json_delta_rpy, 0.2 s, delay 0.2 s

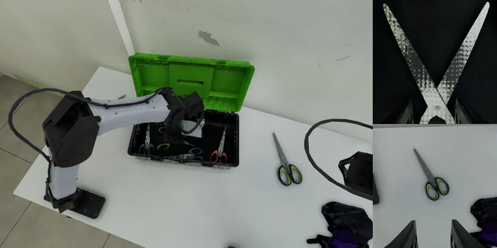R 268 -357 316, 47 0 -88, -1 -100 0, 32. L 315 64 19, 0 0 -100, -95 -32 0, 37. Camera 78 -60 718, 40 13 -91, 32 -95 0

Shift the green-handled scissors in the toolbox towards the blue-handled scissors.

{"right": {"grip": 0.31}, "left": {"position": {"x": 1.3, "y": -0.7, "z": 1.8}, "rotation": {"roll": -0.2, "pitch": -0.2, "yaw": 0.0}}}
